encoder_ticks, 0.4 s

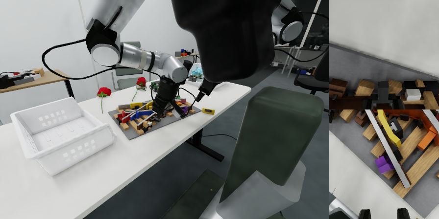R joints 17 -47 33 -126 -21 38 -80, 113 -151 98, 29 44 -85, 54 -81 -23, 31. L joints -64 29 -102 -109 21 83 140, 178 71 71, 27 6 -96, -23 97 0, 22. Camera -295 509 447, 62 -62 -48, -70 -71 0
2237,1510,2428,616,1805,2476,1141,31,1316,2379,892,810,2283,2990,3645,22

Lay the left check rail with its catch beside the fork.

2289,1555,2401,607,1873,2528,1156,31,1316,2379,892,810,2283,2990,3645,21
